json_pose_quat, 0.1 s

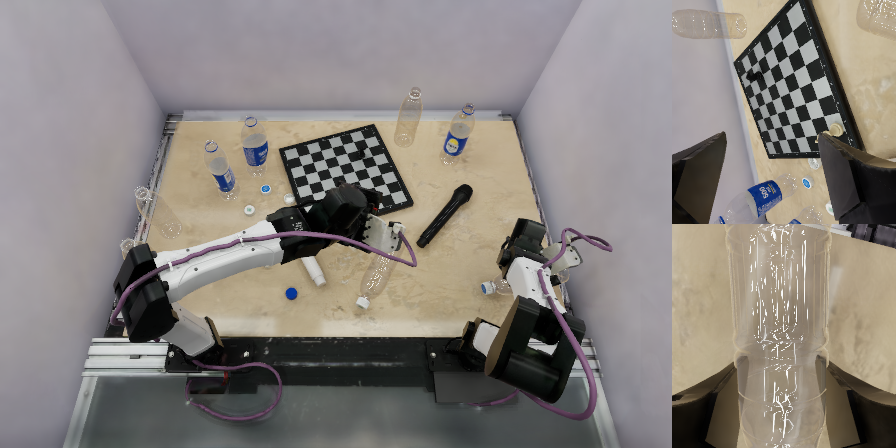R 179 -455 41, 15 -63 -76, -97 -24 1, 54. L 281 -35 229, 60 -53 -60, -64 13 -76, 77. Camera -161 1 968, 47 1 -88, 0 -100 -1
{"right": {"position": [0.179, -0.455, 0.041], "rotation": [0.217, 0.741, -0.575, 0.268], "gripper": 0.054}, "left": {"position": [0.281, -0.035, 0.229], "rotation": [0.112, -0.497, 0.744, -0.433], "gripper": 0.077}}

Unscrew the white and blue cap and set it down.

{"right": {"position": [0.195, -0.431, 0.093], "rotation": [0.174, 0.750, -0.579, 0.268], "gripper": 0.014}, "left": {"position": [0.283, -0.096, 0.231], "rotation": [0.144, -0.339, 0.790, -0.491], "gripper": 0.078}}
